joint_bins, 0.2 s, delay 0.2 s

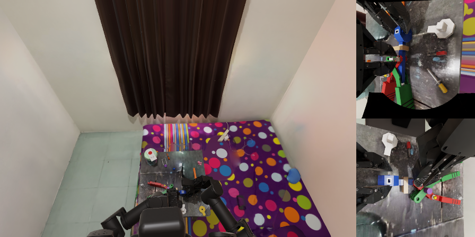R joints -12 -33 26 -108 26 29 81, 387 -117 39, -3 49 -87, 100 5 -1, 33. L joints -25 12 -56 -106 -91 -30 -93, 383 -36 67, 47 4 -88, -8 100 0, 14. Camera -40 -46 1335, 65 -2 -76, 0 -100 2

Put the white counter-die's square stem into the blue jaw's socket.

128 125 125 122 126 131 132 88 128 128 128 128 128 128 128 34
